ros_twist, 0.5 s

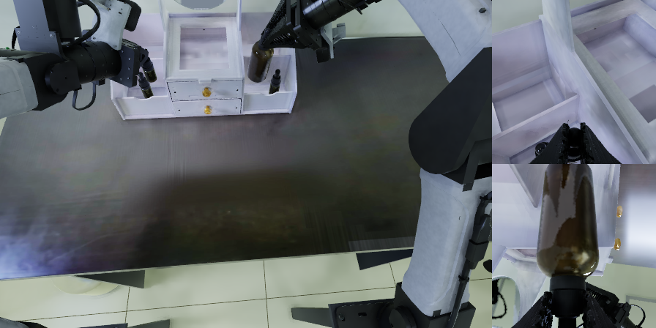R 491 -98 200, 19 68 -71, -98 12 -15, 22. L 500 146 160, 72 -41 -55, -50 -87 0, 10. Camera 54 -1 567, 44 -8 -90, -8 -100 5

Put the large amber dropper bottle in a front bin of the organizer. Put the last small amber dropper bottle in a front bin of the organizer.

right_twist: {linear: {x: 0.020, y: 0.008, z: -0.080}, angular: {x: -0.05, y: 0.16, z: 0.00}}
right_gripper: {position: 0.000}
left_twist: {linear: {x: 0.000, y: 0.002, z: -0.083}, angular: {x: 0.00, y: 0.00, z: 0.00}}
left_gripper: {position: 0.000}
